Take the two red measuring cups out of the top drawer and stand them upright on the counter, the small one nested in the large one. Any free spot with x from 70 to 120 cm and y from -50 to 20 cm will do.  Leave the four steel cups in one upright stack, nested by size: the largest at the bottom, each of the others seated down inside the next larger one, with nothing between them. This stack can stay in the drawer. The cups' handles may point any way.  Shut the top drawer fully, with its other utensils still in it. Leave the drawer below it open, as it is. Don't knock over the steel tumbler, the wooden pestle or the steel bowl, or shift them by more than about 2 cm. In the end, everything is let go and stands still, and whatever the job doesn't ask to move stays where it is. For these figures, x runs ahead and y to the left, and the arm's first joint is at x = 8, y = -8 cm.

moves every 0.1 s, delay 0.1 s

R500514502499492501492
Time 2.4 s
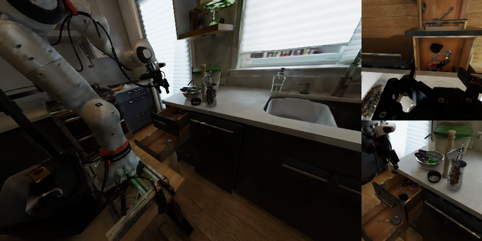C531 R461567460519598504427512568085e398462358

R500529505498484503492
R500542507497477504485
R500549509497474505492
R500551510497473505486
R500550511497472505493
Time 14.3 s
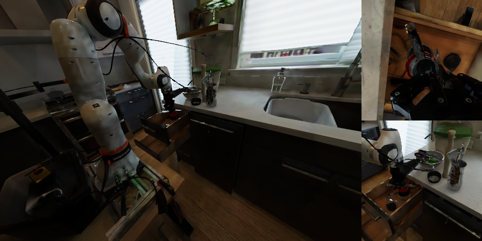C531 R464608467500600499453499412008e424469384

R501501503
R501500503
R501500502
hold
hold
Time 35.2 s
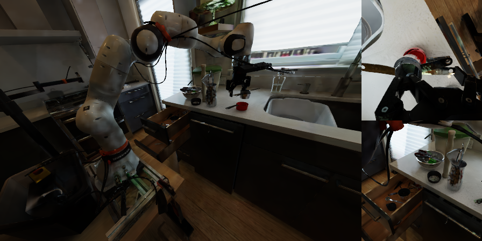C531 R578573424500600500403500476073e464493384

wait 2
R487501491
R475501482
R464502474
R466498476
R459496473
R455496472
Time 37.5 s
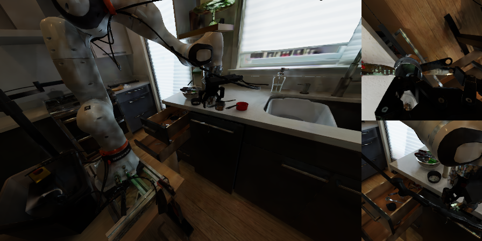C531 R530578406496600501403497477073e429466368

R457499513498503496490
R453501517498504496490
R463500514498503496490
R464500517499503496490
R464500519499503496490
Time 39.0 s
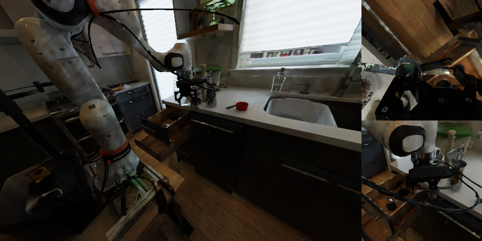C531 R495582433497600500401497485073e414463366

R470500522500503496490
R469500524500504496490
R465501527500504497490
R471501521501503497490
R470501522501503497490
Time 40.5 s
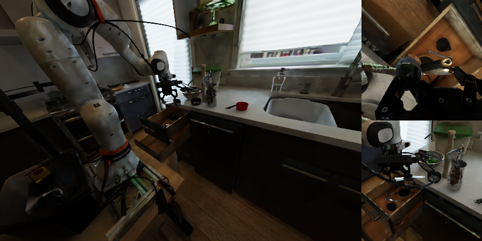C531 R464587461499600500400499492073e411463371

R481520526500503499490
R485527523
R489533521
R491538520500501497490
R493533517500501497490
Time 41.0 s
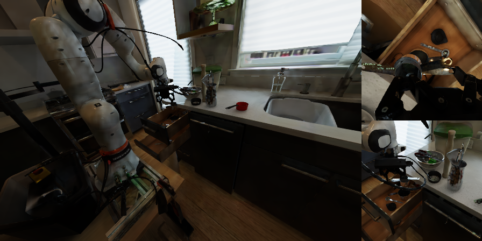C531 R457597468497600500400497494073e415465378

R494530515
R496526513
R497522511
R497520510
R497517509
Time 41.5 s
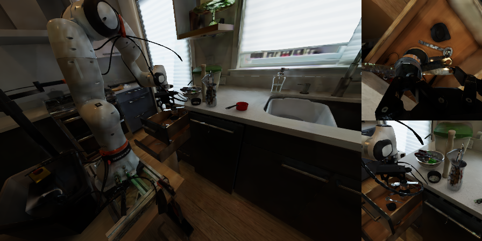C531 R456607471497600500400497495073e421468385

R498514509
R498511508
R498510507
R498510507
R498510506
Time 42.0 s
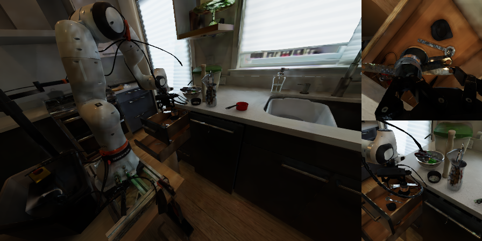C531 R455611473497600499400497495073e424470388

R498507506
R499505505
R499502504
R500501503501500497490
R500500503501500497490
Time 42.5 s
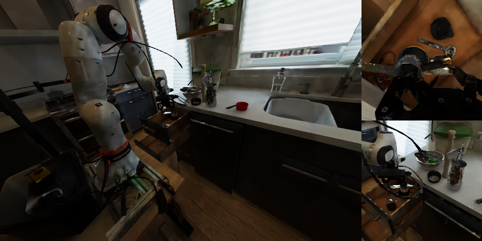C531 R455613474497600500400497495073e425471390

R500500503500500497490
hold
hold
hold
hold
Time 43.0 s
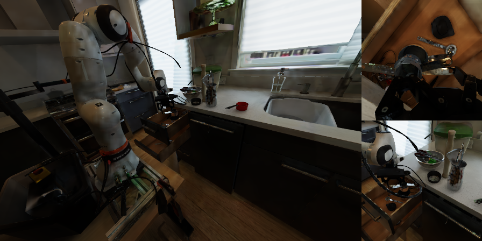C531 R454613474500600500400500495073e424471390

hold
hold
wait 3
R499510499
R499519499
R499523499
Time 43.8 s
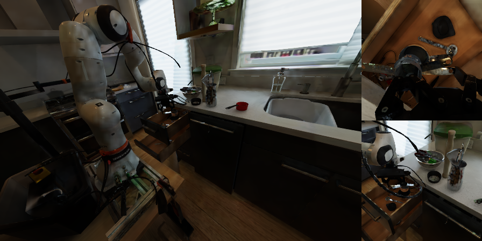C531 R455615474500600500400500495073e425472391

R499524499
R499521499
R500517500
R500513500
R500509501
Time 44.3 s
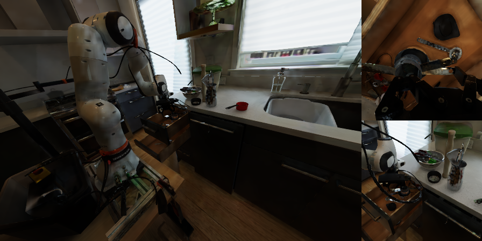C531 R455622474500600499400500495073e428475395

R500508501
R501508501
R501509501
R501508501
R501505502
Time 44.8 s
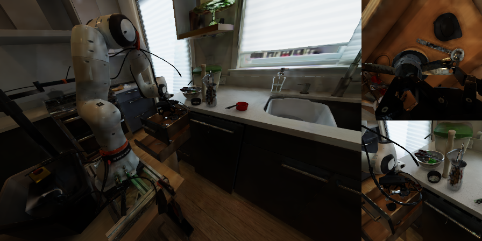C531 R454626474500600499400500495073e430476396

R501502502
R501500502
hold
hold
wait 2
R500500500500500500514
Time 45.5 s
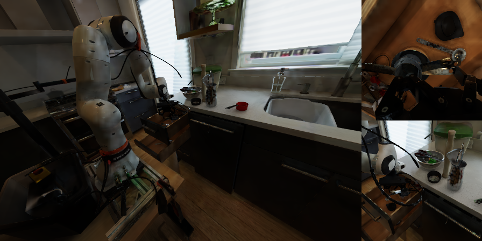C531 R455626474500600500400500495073e430477397

R500500500500500500513
R500500500500500500513
R500500499500500500508
hold
hold
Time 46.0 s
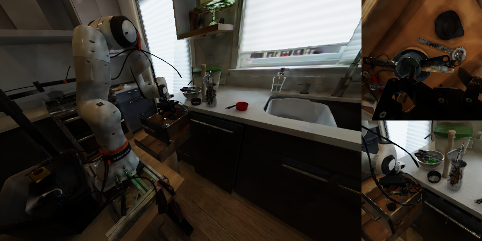C531 R455626474500600500400500495086e430476397

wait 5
R499497499
R499493499
R499477499
R499461499
R494439489
R488423479
R488436477
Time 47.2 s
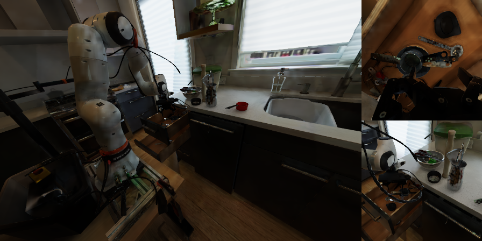C531 R455616475500600500400500496086e426473392

R490456478
R493478481
R494493486
R495498490499499503500
R496497493500499503500
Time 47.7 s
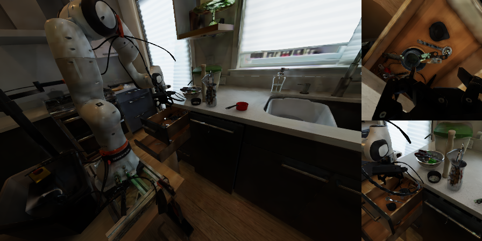C531 R453606471502600500400502496086e419467383

R497496495
R499495497
R499495498
R499496499
R499498500
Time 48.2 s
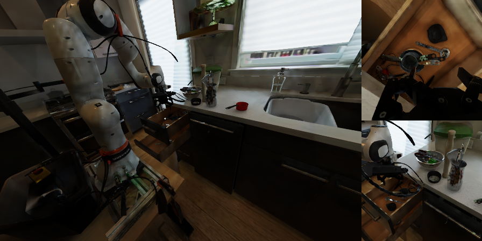C531 R452605469500600500400500495086e418467382

hold
hold
hold
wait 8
R490500490498504500485
R479500480496508501485
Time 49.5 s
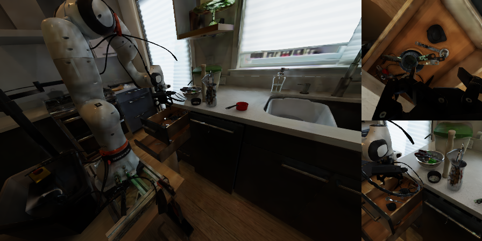C531 R452605469500600500400500495084e417466381

R470498472495512501486
R463495467494513501481
R461492464494514500484
R462490464494514499485
R462490463494515499475
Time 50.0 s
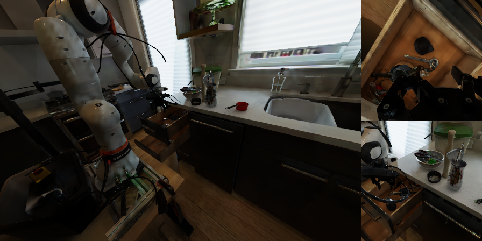C531 R440606458495600492401496512055e411465377

R462490462494515499484
R464491463495515499485
R464491463495515499479
R464491462495515499485
R465492464495514499487
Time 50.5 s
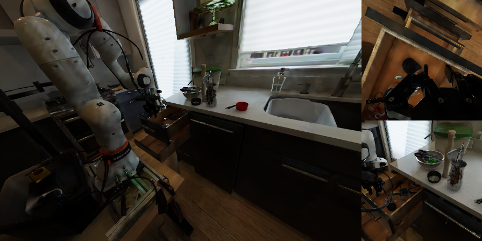C531 R428605446491599486404496528028e404463369

R465492463494514499481
R465493463494515499485
R466493465495515499487
R468503467495517498487
R470514469495518498491
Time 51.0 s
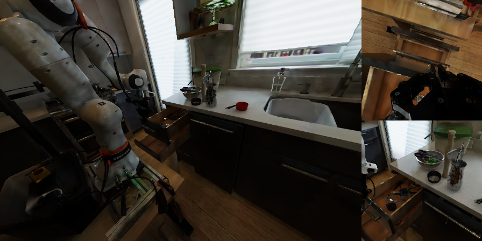C531 R415604434486597480411497545008e397462362

R477516475496516498492
R485526484497515499500
R493535493499515498500
R495542497500515499500
R498541502499511500500
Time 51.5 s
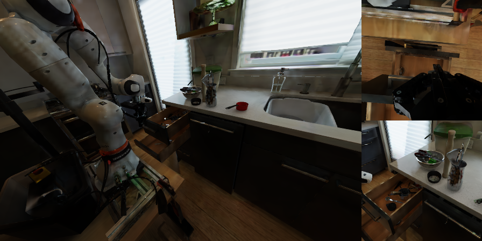C531 R410613427483596479421499561000e397463363

R501536507499507500500
R508525517499504500500
R515515525
R524508535503501497500
R530505541506501494500
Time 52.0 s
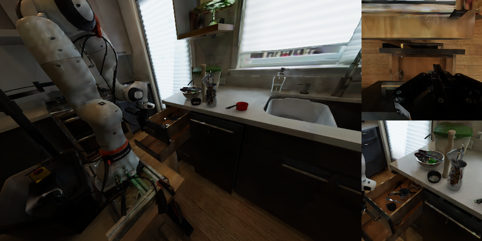C531 R412621430482596480424499565000e405464373

R534505543507501493500
R538504548509501491500
R539504549509501492500
R539504549509501492500
R538504548509501493500
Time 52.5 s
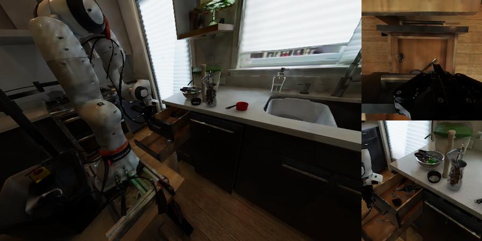C531 R423621443491599489424500565000e411465379

R537504547509501493500
R537505547509501493500
R537505547509501493500
R536505547509501493500
R537505548509501493500
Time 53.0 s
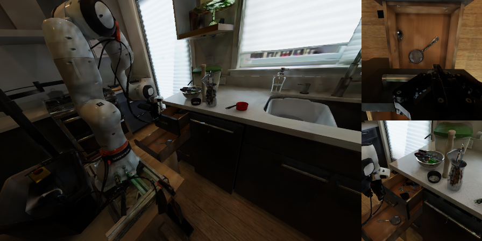C531 R437621459500600500424500565000e418468385

R537505548509501492500
R535505548509501493500
R534505549509500493500
R533505549509500493500
R532505548509500492500
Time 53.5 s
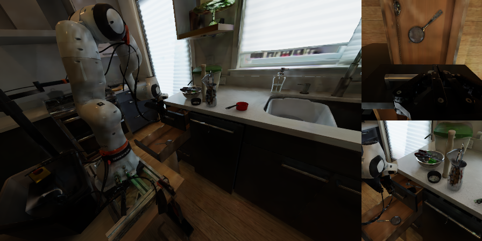C531 R449621471508599509425500566000e423471390

R532505548509500493500
R530505546508500493500
R527505542507500494500
R520505535506500495500
R516505530504499497500
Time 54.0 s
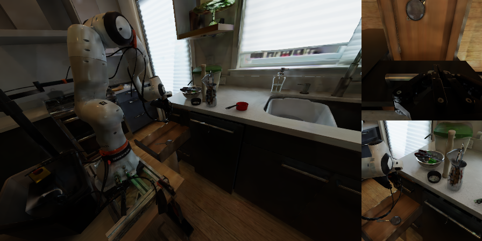C531 R460620484516597518425500566000e427475397

R513505526503499498500
R511506522
R508506518
R508505516
R508505514
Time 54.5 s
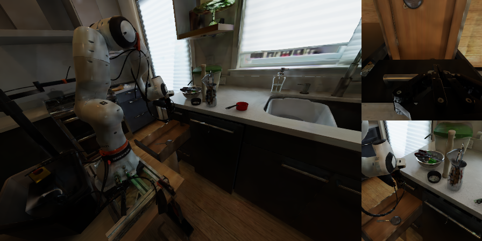C531 R463621489516597519425499567000e428478400

R509504514
R510504514
R511504515
R509504513
R507504511
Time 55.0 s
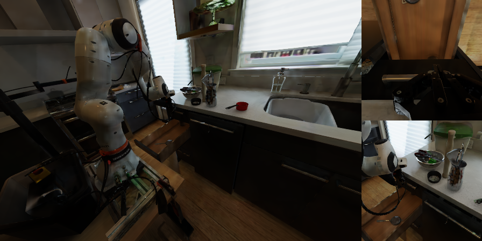C531 R465621491517597520425499567000e429479401

R506503510
R506502510
R506501510
R506501510
R505501509
